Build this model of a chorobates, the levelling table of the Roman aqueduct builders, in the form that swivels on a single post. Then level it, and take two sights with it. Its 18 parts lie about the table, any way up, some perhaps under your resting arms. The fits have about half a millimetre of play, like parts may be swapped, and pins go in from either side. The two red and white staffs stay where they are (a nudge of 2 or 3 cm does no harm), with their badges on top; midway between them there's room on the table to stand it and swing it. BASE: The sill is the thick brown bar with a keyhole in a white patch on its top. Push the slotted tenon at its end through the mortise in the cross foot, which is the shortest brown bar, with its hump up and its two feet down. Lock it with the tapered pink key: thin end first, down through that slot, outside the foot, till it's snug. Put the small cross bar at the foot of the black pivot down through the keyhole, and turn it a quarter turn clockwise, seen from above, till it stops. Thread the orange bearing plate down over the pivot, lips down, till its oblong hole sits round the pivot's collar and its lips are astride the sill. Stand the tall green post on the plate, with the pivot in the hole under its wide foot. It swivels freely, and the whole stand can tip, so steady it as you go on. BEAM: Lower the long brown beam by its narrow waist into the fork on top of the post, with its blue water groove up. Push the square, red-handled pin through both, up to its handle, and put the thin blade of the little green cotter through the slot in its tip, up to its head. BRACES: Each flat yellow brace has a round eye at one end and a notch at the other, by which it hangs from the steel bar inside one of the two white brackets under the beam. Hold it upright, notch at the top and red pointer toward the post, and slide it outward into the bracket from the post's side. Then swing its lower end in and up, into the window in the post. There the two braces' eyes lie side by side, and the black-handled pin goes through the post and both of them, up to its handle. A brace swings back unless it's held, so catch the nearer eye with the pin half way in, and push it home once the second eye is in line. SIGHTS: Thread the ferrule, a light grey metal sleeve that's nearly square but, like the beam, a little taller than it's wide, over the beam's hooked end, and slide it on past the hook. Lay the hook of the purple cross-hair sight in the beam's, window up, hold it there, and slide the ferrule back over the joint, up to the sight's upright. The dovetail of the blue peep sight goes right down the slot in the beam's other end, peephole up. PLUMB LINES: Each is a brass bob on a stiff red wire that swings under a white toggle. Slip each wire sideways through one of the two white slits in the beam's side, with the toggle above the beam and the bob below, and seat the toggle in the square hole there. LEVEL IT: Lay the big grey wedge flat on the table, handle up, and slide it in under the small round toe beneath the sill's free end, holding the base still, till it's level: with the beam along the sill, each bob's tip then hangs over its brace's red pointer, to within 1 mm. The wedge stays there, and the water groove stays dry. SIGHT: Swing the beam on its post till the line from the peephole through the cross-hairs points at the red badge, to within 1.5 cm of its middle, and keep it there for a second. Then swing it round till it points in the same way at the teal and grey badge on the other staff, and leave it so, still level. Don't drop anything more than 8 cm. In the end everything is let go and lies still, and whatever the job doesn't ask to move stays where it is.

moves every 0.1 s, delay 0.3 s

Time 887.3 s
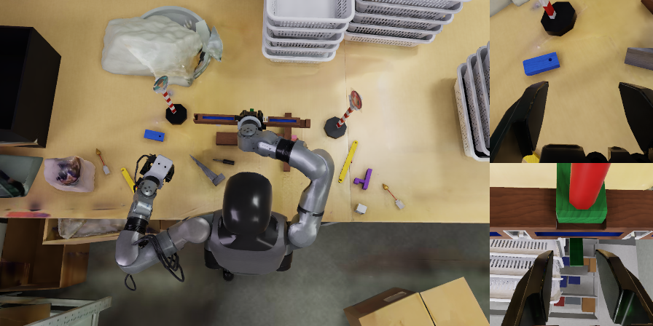C578 R508775357507572569400506505035e547729306 L437806324514568572587526459059e430756249

L467518482479471492500
L468517483480472492500
L469516483481473492500
L472514485483476493500
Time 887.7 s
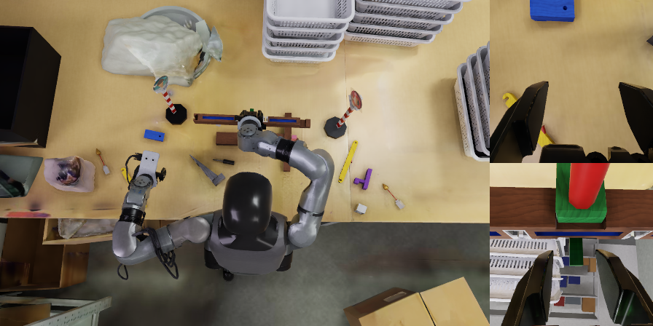C578 R508774357507572569400506505035e547729306 L428812320501583555598509484059e428754255

L474513485485478494500
L476512485486480494500
L476512485486480495500
L478511485487481495500
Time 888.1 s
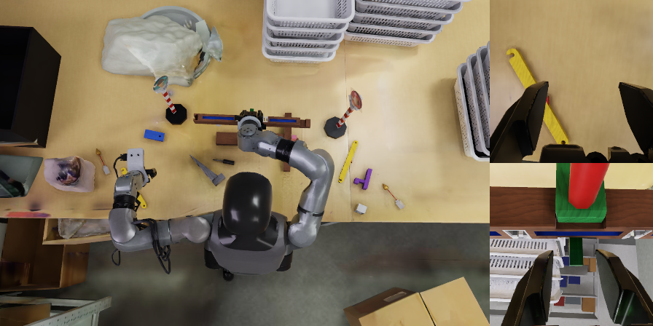C578 R508774357507572569400506505035e547729306 L419817316496593536599500511059e427753264

L479510486488482496500
L480509486489483496500
L480510484488484497500
L480517470483485497500
